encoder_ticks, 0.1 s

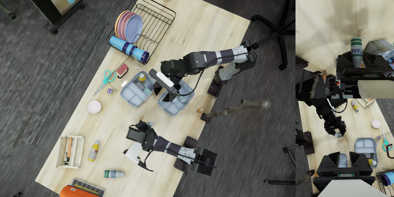R joints 36 88 89 -54 -26 -30, 275 57 261, 18 67 -72, 97 -26 0, 36. L joints 6 82 56 -55 19 -70, 277 214 89, 19 -31 -93, 94 -23 27, 39. Camera 239 257 1244, 9 -16 -98, -90 -45 -1
2463,3050,3065,1432,1757,1712,36,2119,2981,2689,1426,2266,1257,39

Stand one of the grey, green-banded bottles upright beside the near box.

2463,3050,3065,1432,1757,1712,35,2083,3027,2698,1369,2450,1102,0
